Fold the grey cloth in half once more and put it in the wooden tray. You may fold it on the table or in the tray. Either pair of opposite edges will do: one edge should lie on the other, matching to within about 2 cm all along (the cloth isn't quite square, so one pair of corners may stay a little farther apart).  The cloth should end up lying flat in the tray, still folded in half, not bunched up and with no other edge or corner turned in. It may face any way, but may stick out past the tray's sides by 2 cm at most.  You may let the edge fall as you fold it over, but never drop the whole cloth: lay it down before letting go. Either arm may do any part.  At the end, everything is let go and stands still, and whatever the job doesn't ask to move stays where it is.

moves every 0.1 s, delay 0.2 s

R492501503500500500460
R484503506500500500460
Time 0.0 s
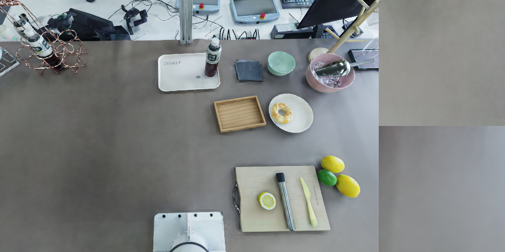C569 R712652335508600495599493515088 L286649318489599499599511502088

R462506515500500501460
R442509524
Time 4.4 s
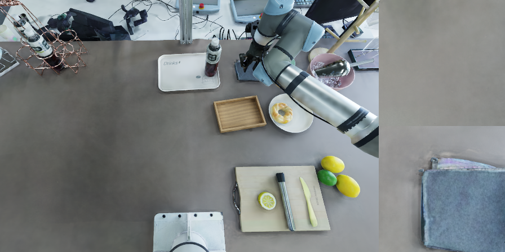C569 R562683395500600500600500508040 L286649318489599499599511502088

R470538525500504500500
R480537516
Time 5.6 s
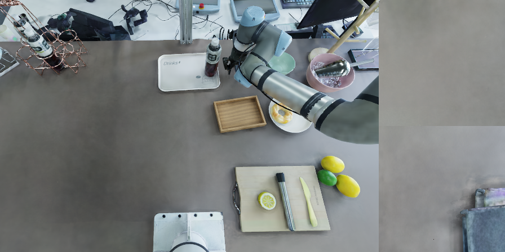C569 R553699402500600500600500504040 L286649318489599499599511502088

hold
R500501500
R500502500
R500503500
R500504500
R500503500
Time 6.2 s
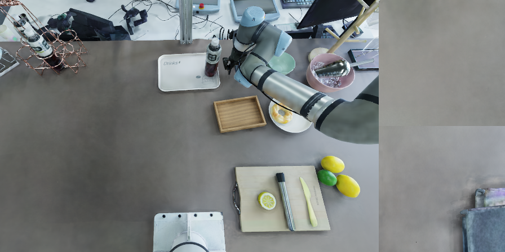C569 R553699402500600500600500504040 L286649318489599499599511502088

R500503500
R500503500
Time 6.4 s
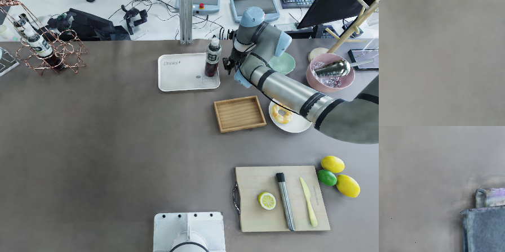C569 R553700402500600500600500504040 L286649318489599499599511502088

R500504500
R499504500
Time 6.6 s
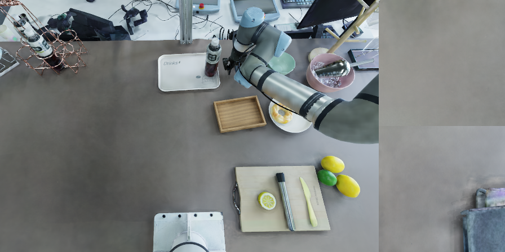C569 R553700402500600500600500504040 L286649318489599499599511502088

R499504500
R500504500
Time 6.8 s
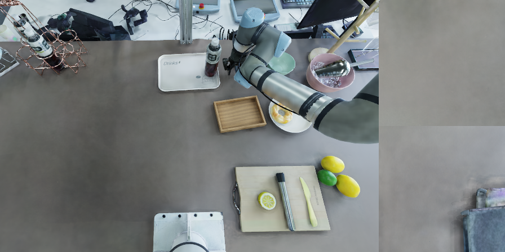C569 R553701402500600500600500504040 L286649318489599499599511502088

R500504500
R500504500
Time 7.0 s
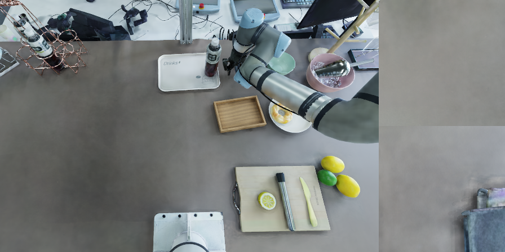C569 R553701402500600500600500504040 L286649318489599499599511502088

R500504500
R500500500
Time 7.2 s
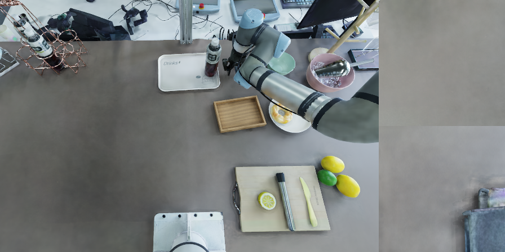C569 R552701402500600500600500504040 L286649318489599499599511502088

R500500500
hold
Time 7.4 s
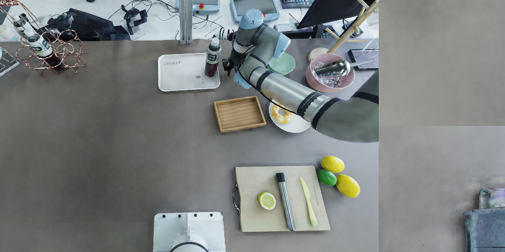C569 R552702402500600500600500504040 L286649318489599499599511502088

hold
hold
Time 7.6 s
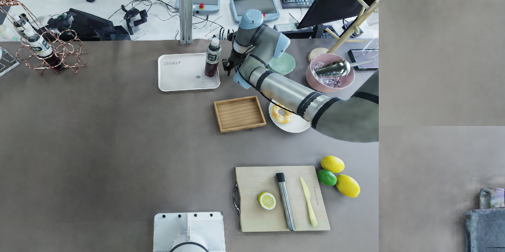C569 R552701402500600500600500504040 L286649318489599499599511502088

hold
R501500500500500500460
R501500500500500500460
R501500500500500500460
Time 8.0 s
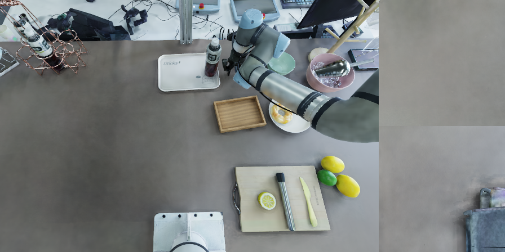C569 R552701402500600500600500504040 L286649318489599499599511502088

hold
R501501500500500500473
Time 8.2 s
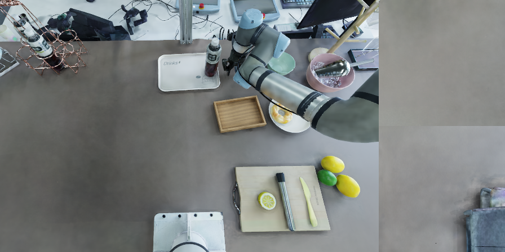C569 R552701402500600500600500504027 L286649318489599499599511502088

R501500500500500500488
hold
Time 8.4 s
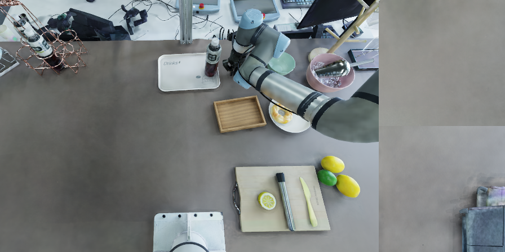C569 R552701402500600500600500504000 L286649318489599499599511502088

hold
hold
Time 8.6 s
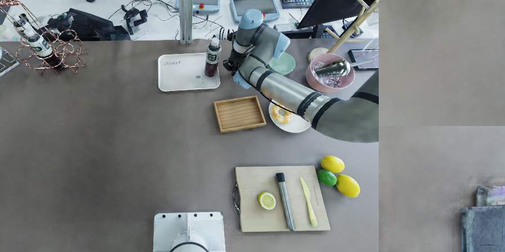C569 R552702402500600500600500504000 L286649318489599499599511502088

hold
hold
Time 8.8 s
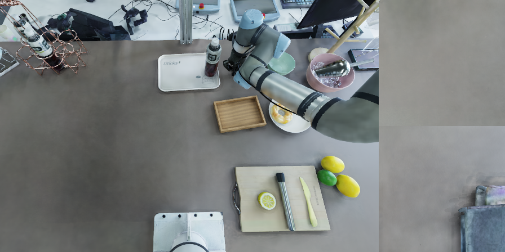C569 R553702402500600500600500504000 L286649318489599499599511502088

hold
hold
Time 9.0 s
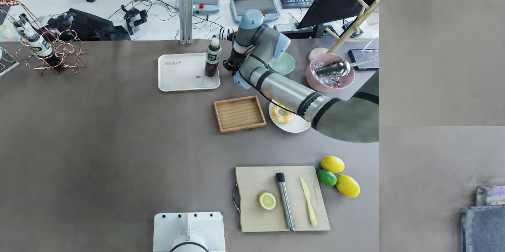C569 R552701402500600500600500504000 L286649318489599499599511502088

hold
R500495500500500500540
R500490500500500500540
R501488500500500500540
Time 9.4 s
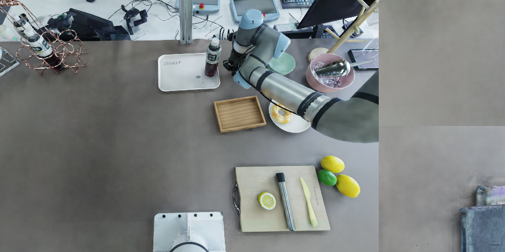C569 R552701402500600500600500504000 L286649318489599499599511502088

R502488501500500500540
R504492501500500500527
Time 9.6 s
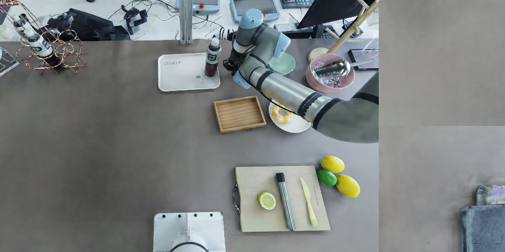C569 R552700402500600500600500504020 L286649318489599499599511502088

R505497500500500500512
R504502500
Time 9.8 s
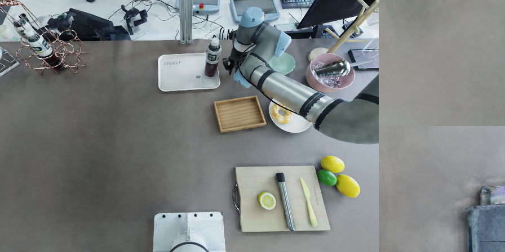C569 R552699402500600500600500504040 L286649318489599499599511502088

R503506500
R502508500
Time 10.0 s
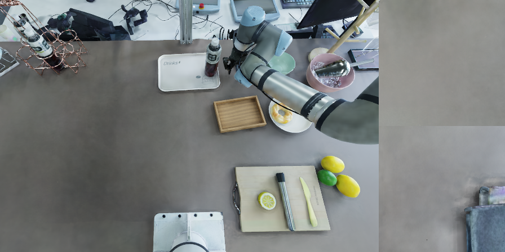C569 R553699402500600500600500504040 L286649318489599499599511502088

R501510500
R498509500
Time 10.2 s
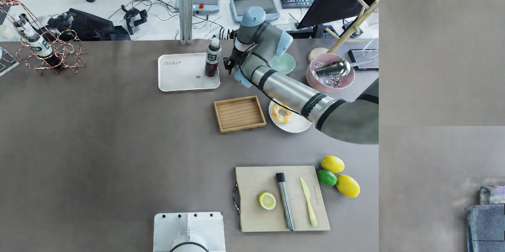C569 R554700402500600500600500504040 L286649318489599499599511502088

R498509500
R497507499
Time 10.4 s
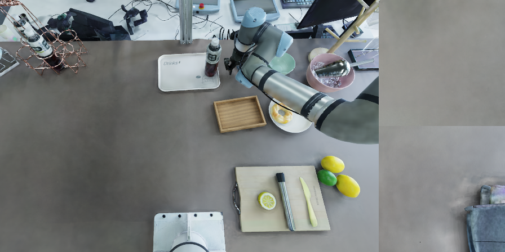C569 R554700402500600500600500504040 L286649318489599499599511502088

R497505499
R497503499
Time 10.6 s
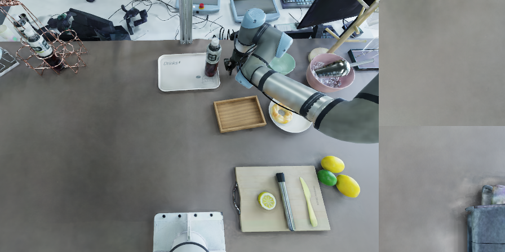C569 R554701402500600500600500504040 L286649318489599499599511502088

R497502499
R497502499
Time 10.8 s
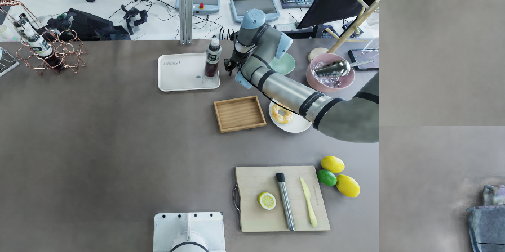C569 R554702402500600500600500504040 L286649318489599499599511502088

R498501499
R498501499
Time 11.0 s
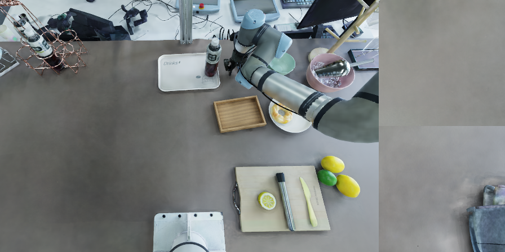C569 R554702402500600500600500504040 L286649318489599499599511502088

R498501499
hold
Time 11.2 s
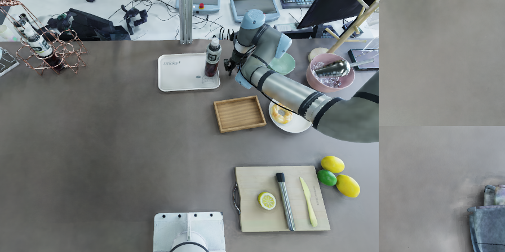C569 R554702402500600500600500504040 L286649318489599499599511502088

hold
hold
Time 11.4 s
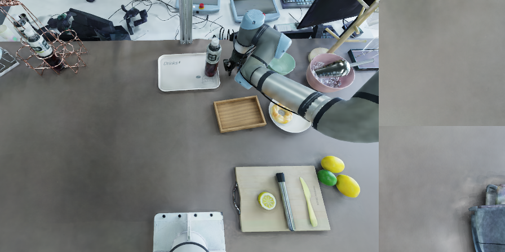C569 R554702402500600500600500504040 L286649318489599499599511502088

hold
hold
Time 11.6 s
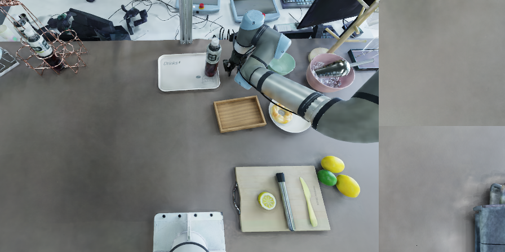C569 R554702402500600500600500504040 L286649318489599499599511502088

hold
hold
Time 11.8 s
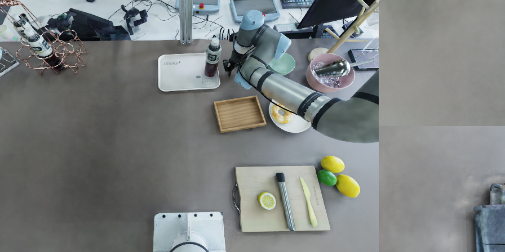C569 R554702402500600500600500504040 L286649318489599499599511502088

hold
hold
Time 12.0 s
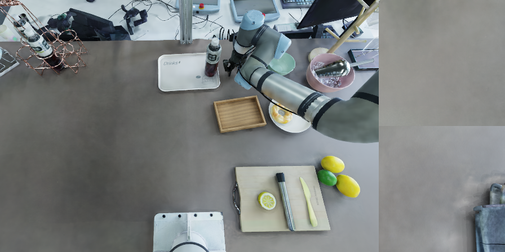C569 R554702402500600500600500504040 L286649318489599499599511502088

hold
R500495501
R500491501
R505485502
R511482502499500499500
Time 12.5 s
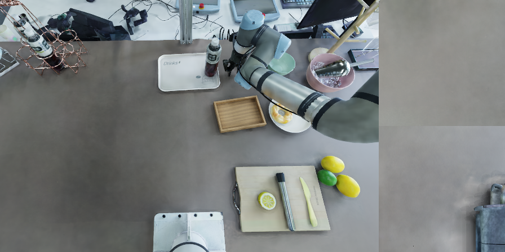C569 R553702402500600500600500504040 L286649318489599499599511502088

R518486504
R524491505
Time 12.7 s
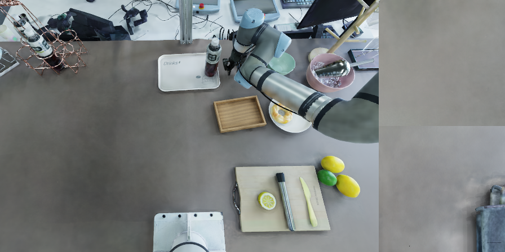C569 R553700402500600500600500504040 L286649318489599499599511502088

R521499505
R517505504
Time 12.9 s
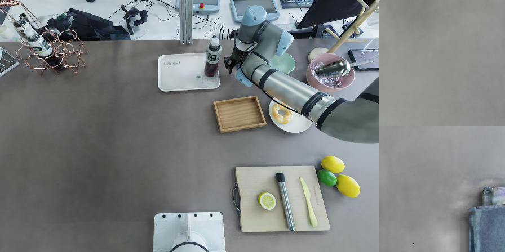C569 R556698403500600500600500504040 L286649318489599499599511502088

R512506502
R508505501
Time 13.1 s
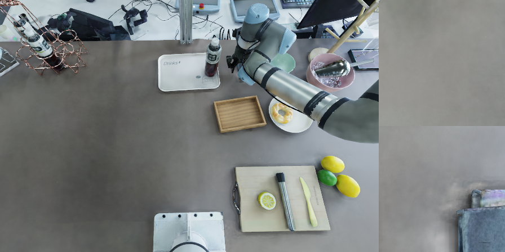C569 R558698404501600499600499504040 L286649318489599499599511502088

R503502501
R502501501
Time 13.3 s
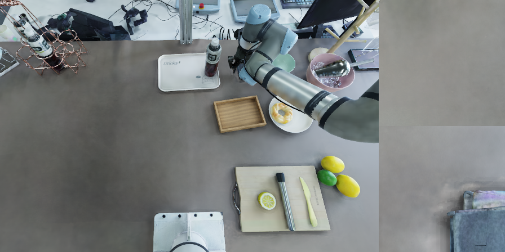C569 R559699404501600499600499504040 L286649318489599499599511502088

hold
hold
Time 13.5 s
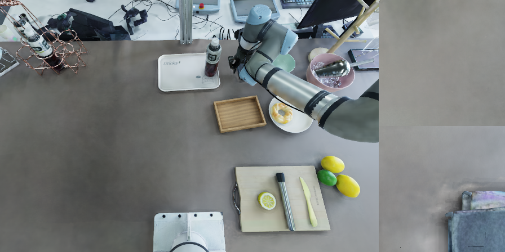C569 R559699404501600499600499504040 L286649318489599499599511502088

hold
hold
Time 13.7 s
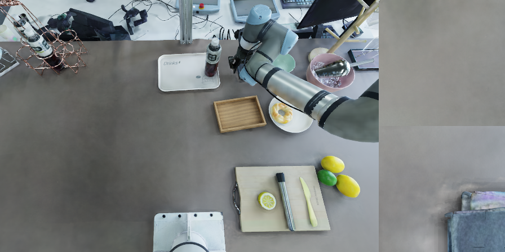C569 R559699404501600499600499504040 L286649318489599499599511502088

hold
hold
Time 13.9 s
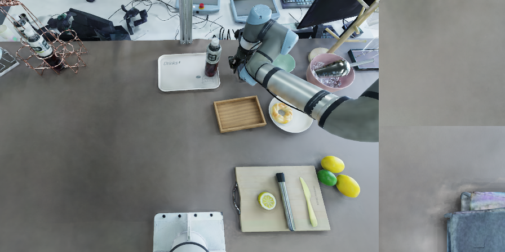C569 R560699404501600499600499504040 L286649318489599499599511502088

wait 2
R500501499
R499502499
R499503499
R499504499
R499504499
R499505499
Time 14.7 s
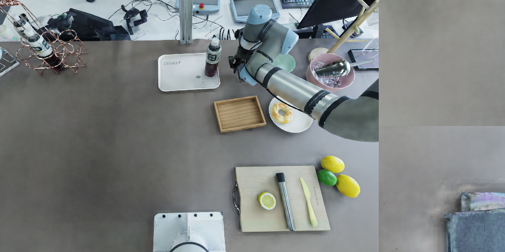C569 R560699404501600499600500504040 L286649318489599499599511502088

R499505499
R498506499
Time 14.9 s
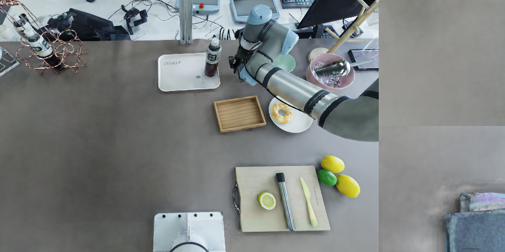C569 R560699404500600499600500504040 L286649318489599499599511502088

R498506499
R498505498
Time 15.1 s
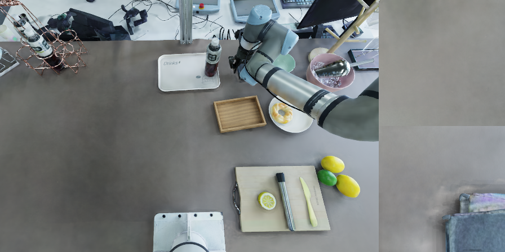C569 R560700404500600499600500504040 L286649318489599499599511502088

R498505498
R498506498
